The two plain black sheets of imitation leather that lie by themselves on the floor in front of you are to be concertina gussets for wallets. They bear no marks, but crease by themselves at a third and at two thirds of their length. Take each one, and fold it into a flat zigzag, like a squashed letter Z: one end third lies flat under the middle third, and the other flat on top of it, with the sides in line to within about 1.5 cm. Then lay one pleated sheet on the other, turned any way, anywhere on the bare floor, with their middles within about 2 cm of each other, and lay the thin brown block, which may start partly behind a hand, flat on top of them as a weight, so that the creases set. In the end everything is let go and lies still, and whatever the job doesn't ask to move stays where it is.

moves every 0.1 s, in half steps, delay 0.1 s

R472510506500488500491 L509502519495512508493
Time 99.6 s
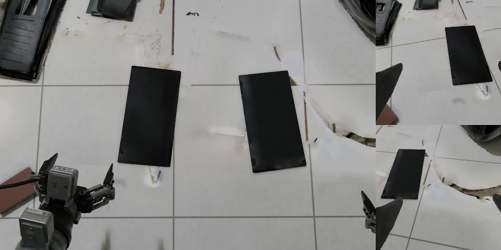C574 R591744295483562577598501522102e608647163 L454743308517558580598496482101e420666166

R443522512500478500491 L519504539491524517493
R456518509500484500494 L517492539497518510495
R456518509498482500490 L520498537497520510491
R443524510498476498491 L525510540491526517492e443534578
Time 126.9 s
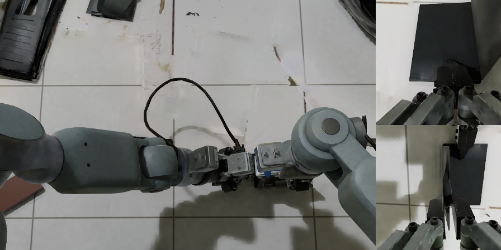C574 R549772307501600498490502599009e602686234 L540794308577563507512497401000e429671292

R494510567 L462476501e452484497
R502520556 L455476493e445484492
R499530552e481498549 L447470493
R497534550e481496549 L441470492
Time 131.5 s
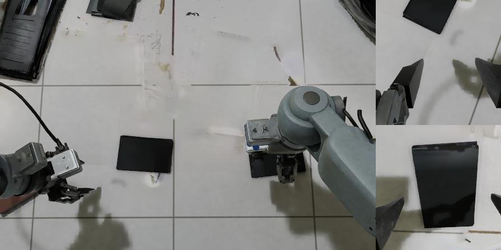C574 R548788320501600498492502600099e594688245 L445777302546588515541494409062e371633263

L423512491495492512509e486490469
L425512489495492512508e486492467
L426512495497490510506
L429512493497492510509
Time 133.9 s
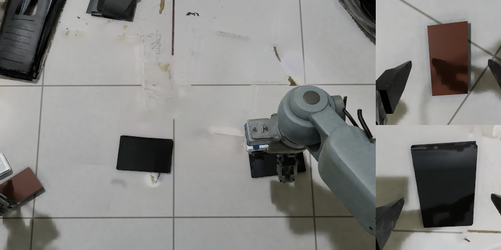C574 R548788320501600498492502600099e594688245 L407783299525596513555497416084e367629255

hold
hold
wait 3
R500512498 L498524498500496502496
R500524498 L496546498500490504500
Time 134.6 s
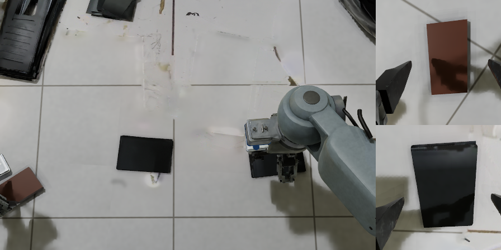C574 R548788320501600499492501600099e594688245 L406784299525596514555497417084e367629256

R500530496 L498550496500494502500
R500530494 L496542496
R500522494 L492528501
R498516494 L496516500
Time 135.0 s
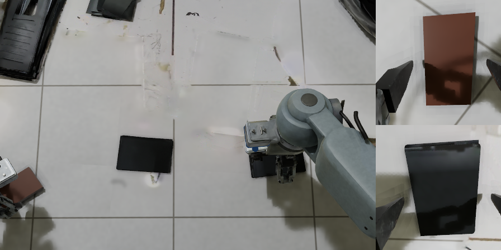C574 R548793320501600499492501600099e592689245 L406793298524596514558498419081e370635259

R498510496498500500469 L498506502500500502463
R498506496498500500469 L500502502500500502463
R498502496498500500478 L502500502500500500473
R498504494498500500493 L504500502500500500491
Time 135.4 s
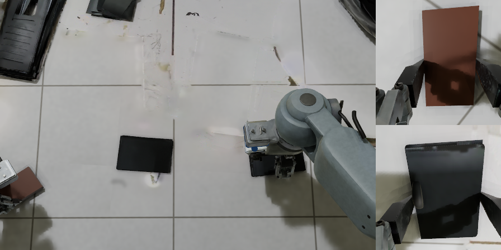C574 R548794320501600499492502600075e592690246 L406794298522596514558498419054e370636260

R498504494498500500493 L504500502500500500491
R498504494498500500494 L504500502500500500491
R494478494500500500504 L506468504
R490450495500500500490 L510436505
R492460501 L511450507
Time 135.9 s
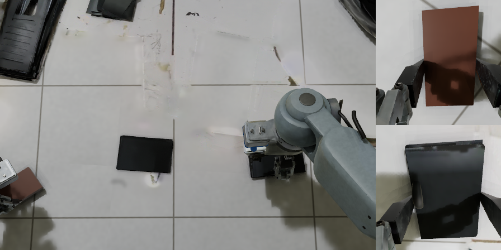C574 R547790319501600497493503600075e592689245 L405789297521597513559498419054e369634259

R496484506502498500504 L513480509
L507494508
L501496508
L501496508
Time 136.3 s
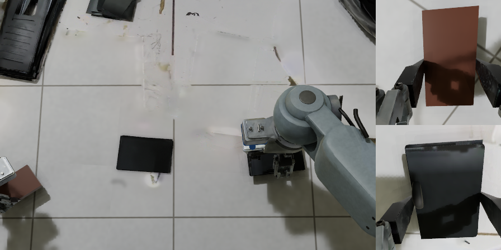C574 R546788320501600498492502600075e594689245 L407786298522597514558498419054e368630257

L500498506
L500498504
hold
hold
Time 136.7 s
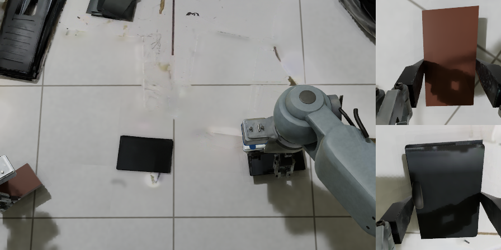C574 R546788320501600498492502600075e593689246 L407786298523596514558498419054e368630257

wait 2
R472498494498498502500 L506498502500504500490
R441496490 L512498503502508500490
R425496491500498506500 L516498505502508500490
R425496493500496506500 L518498503500508498490
R427498493500496504500 L516498503500508500490
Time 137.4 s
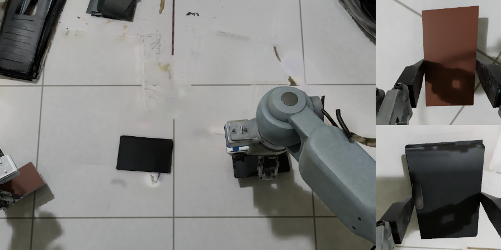C574 R536787318500600498491502600075e589690247 L409785299523596514555499416054e368630257

R425496491498496504500 L514498503500508500490
R427496495498496506500 L516500501498508500490
R428498499 L516500499498508500490
R430498499500498504500 L516500499500508500490
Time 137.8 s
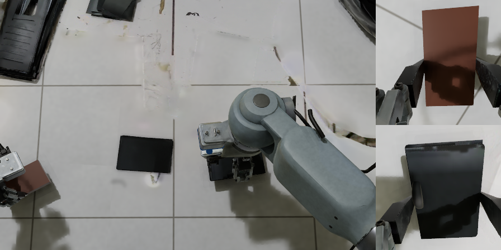C574 R522787317497600497489503599075e582692249 L412785301524596512550499413054e369631258

R428498499500496504500 L514500497500508500490
R430500501500496504500 L516500497498508500490
R430500501 L516500497498508500490
R430500501498498504500 L516500499498508500490
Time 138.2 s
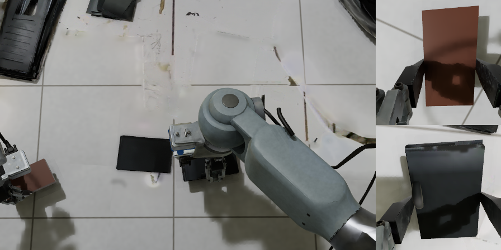C574 R508786317494600497486502599075e574694252 L415784302525596511545499411054e369631260

R426500503498496506500 L514500497498508500490
R430500503500496506500 L514500497500508500490
R430500503 L514500497500508500490
R428500503498498504500 L516502495498508500490
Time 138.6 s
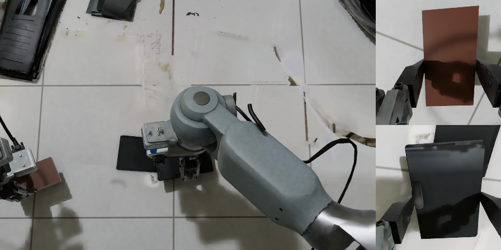C574 R493786317491600496484502599075e563694255 L418783302525596510539499408054e370631261

R428498505498496506500 L516500497498508500490
R435508510 L516500497498508500490
R433516514 L516500497498510500490
R437514516 L514500497500508500490
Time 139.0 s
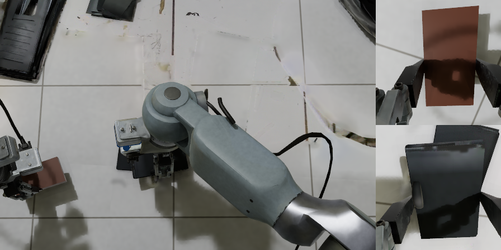C574 R480787318488599495483503599075e556692261 L421783303526596508535499406054e370632263

R484518527504496494500 L516500499500508500490
R514524527505496492500e505442580 L518500499498512500490
R519522519506498494500 L524498500498512498490
R508514505 L520498503500512500490e504508504
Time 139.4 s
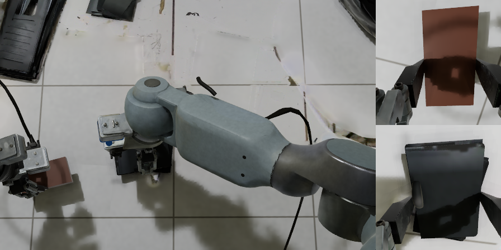C574 R475791322488599496483502599075e556681280 L425782304527596506527499404054e371632265

R500506498500498498522 L518500499500512500490
R498502500498498498522 L526498502500510498490
R506472502502500506517 L524498502500510500490
R514442501505500512505 L520496505500510500490
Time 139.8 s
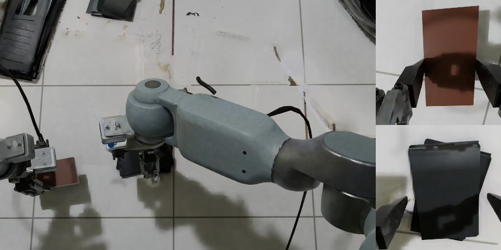C574 R476790322488599497483501598096e560679281 L428782305527596504519499402054e372633266

R516426497505500516500 L516498503500508500490
R524434492507498516500 L514500501500508500490
R537446486507500514500e584522442 L516500499498508500490
R547454481505502514500e585514444 L516500499498508500490
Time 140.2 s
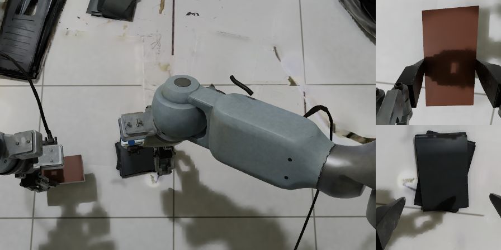C574 R482779322480598501482495598096e573680277 L431781306527596503514499401054e373634268

R521468487503502510500 L508500497
R526472492505500508505 L506502496498504500490
R539466489507498510505 L508502495498506500490
R563466490507500510500 L512500499500508500490
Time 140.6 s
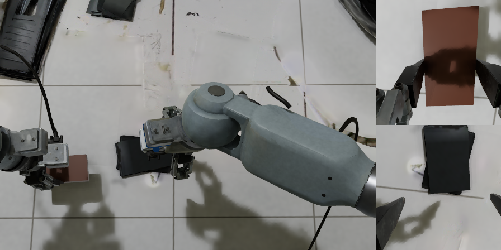C574 R490772320474597505483491598099e586681270 L433780307527596502510499401054e374634269

R531476490505500508500e541504457 L506502498
R527474490504500506500e535506454 L510502495498506500490
R541466485505500508500 L512502495498508500490
R557466490506502506500 L512500499500508500490
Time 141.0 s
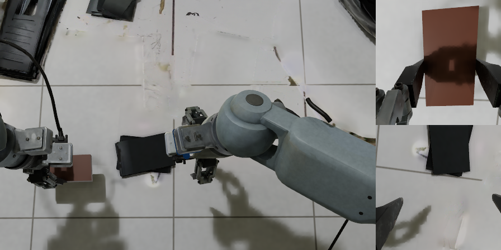C574 R502766318470595509483485597101e599679261 L436780307528596500505499400054e375634271

R534476492504502506500 L506502498
R521480491502500506500 L506502496498504500490
R526482492502500504500 L506502496
R530484496504500504500e522500462 L504502498500504500490
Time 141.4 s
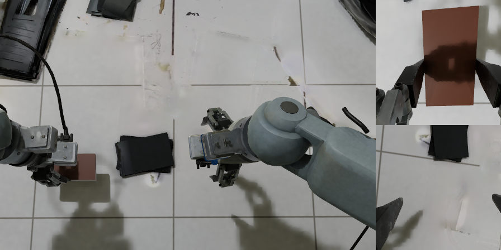C574 R509763317468594512484483597101e607676255 L437780308528596500503499400054e376634272

R518486495e514506463 L504502496
R516490493 L504502494498504500490
R512490497 L504502494
R512492497502500502500 L502504496
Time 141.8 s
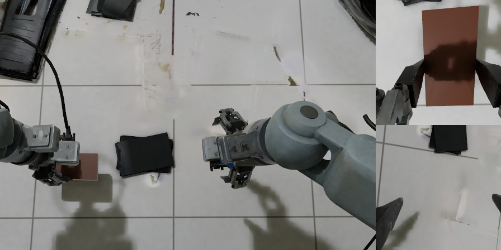C574 R513760316467593513484481597101e610676250 L438779308528596499500499400054e376634273

R508494495 L500504496
R510494497e504506476 L500504494500502500490
R508492497502500502500e502506474 L502502496
R504494498
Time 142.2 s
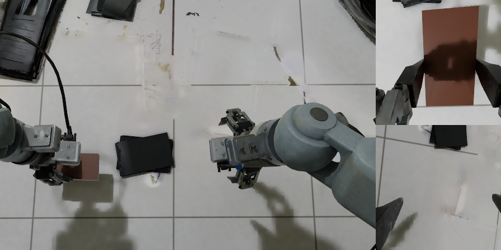C574 R516759316466593514484480597101e612675247 L439779308528596499500499400054e376635273

R502496498
hold
hold
hold
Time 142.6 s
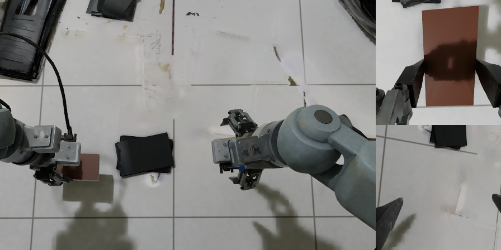C574 R517759315466593515484479596101e612675245 L439780308528596499499499400054e377635274

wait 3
L529502508500498500490
L557502516500494502490
L567500518500494500490
L567500520500494498490
L566506522500490500490
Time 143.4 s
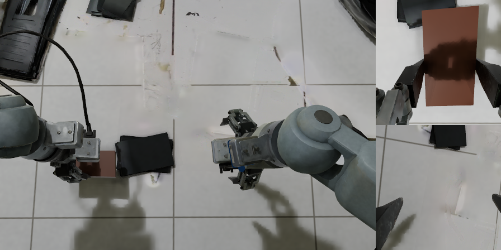C574 R517759315466593515484479596101e612675245 L450780310527596499504498400054e381639278

L562506522500492498490
L559508520500492498490
L560512524500490502490
L561510520500492500490
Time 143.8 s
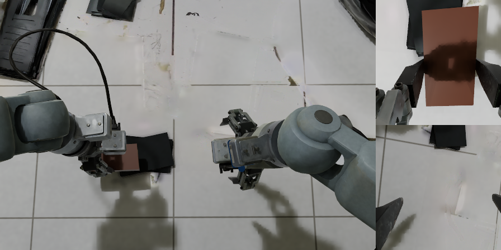C574 R517759315466593515484479597101e612675245 L463782314526596500510498401054e387644283

L551514519e529532512
L535522518
L533520514
L527516512
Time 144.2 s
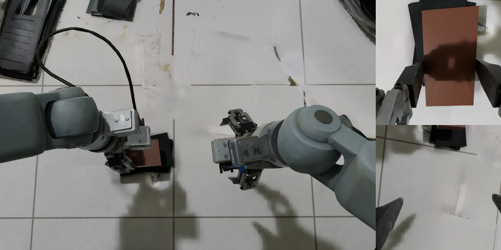C574 R517759315466593515484479597101e612675245 L471785316527596501511498401054e393649286

L519514511
L515510509
L509510507
L505512508e513500511
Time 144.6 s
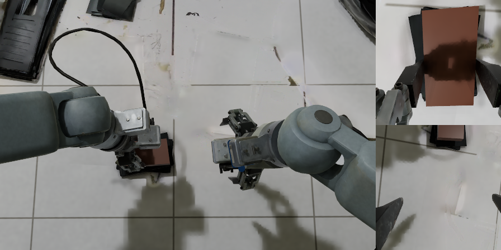C574 R517759315466593515484479597101e612675245 L475788317527596501511498401054e397652288

L504514506e515500513
L500516504
L498514504
L498508502
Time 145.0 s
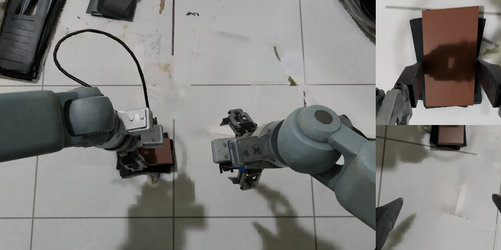C574 R517759315466593515484479597101e612675245 L476790318527596501512498401054e399653290

L498506498
L498504498
hold
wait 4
L500500498500498500527
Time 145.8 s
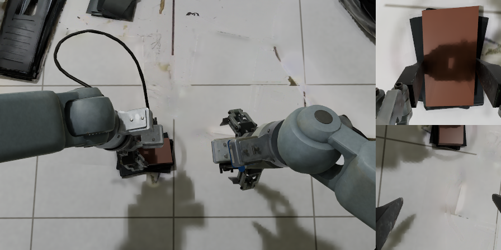C574 R517759315466593515484479597101e612675245 L476791318527596501512498401054e399653290

L500500500500498500527
L500498500500500500521
L500498504500500500506
hold
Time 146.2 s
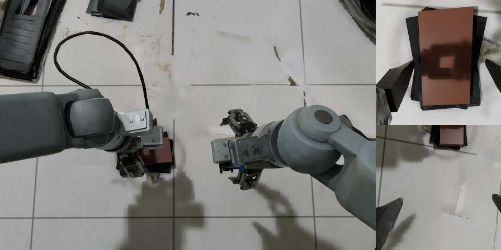C574 R517759315466593515484479597101e612675245 L476792317527596501512498401079e399653290

L500498504
hold
L494456500
L484416501
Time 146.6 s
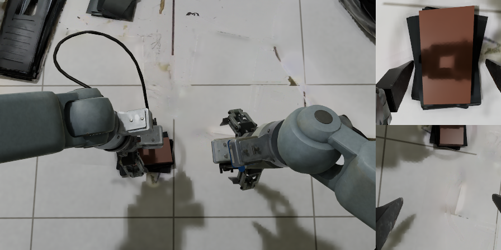C574 R517759315466593515484479597101e612675245 L475789317526597501513497401079e397650289

L468402502502500498509
L458408499502502498509
L433426494500502498514
L423438491500502498510
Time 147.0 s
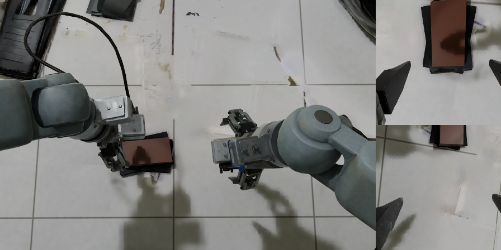C574 R517759315466593515484479597101e612675245 L467773318527596502513498401088e387640285

L431464491500500502512
L457482491500500500508
L475492492498502498505
L474496494
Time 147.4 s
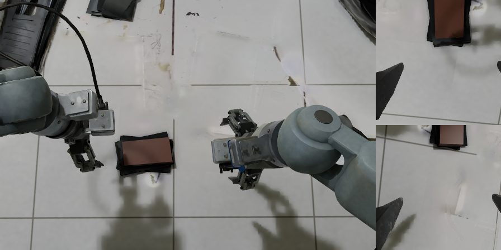C574 R517759315466593515484479597101e612675245 L455765318527596502512498401100e379633278

L478496497
L480498495
L484498493
L486498493
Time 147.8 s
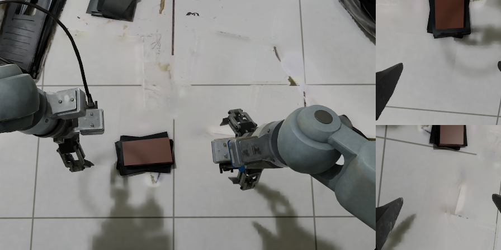C574 R517759315466593515484479597101e612675245 L451764318527596502512498401101e377631276

L486498493e496486500
L487498493e498486502
L492500497
L498502496
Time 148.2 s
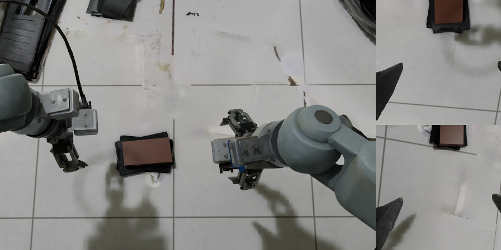C574 R517759315466593515484479597101e612675245 L449764317527596501512498401101e377629276

L498502496
L498502496
L498502496
L500502496
hold
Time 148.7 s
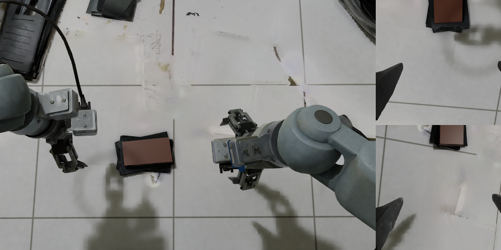C574 R517759315466593515484479597101e612675245 L448764317527596501512498401101e376628276

hold
hold
hold
hold
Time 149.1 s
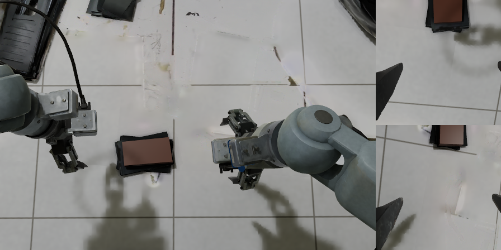C574 R517759315466593515484479597101e612675245 L448764317527596501512498401101e376628276

hold
hold
hold
hold
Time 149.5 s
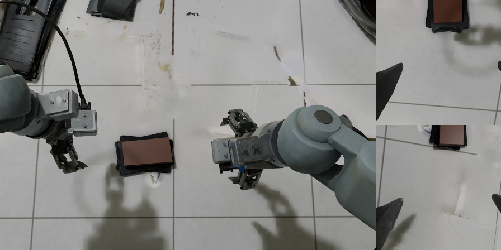C574 R517759315466593515484479597101e612675245 L448764317527596501512498401101e376628276

hold
hold
hold
hold
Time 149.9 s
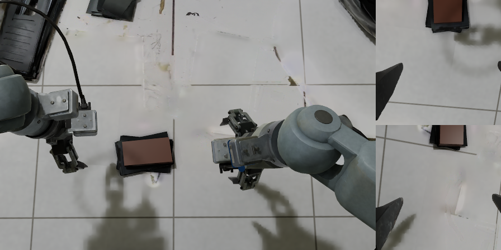C574 R517759315466593515484479597101e612675245 L448764317527596501512498401101e376628276

done
